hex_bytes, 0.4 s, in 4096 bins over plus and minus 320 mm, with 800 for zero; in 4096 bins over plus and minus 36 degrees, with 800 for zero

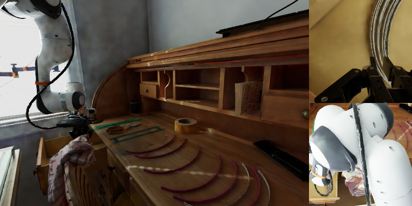R -408 382 777, 1 100 3, -100 1 7, 19. Camera 316, -1 20 98, 100 4 0

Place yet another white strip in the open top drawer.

7E37C764C7F980989EC9D
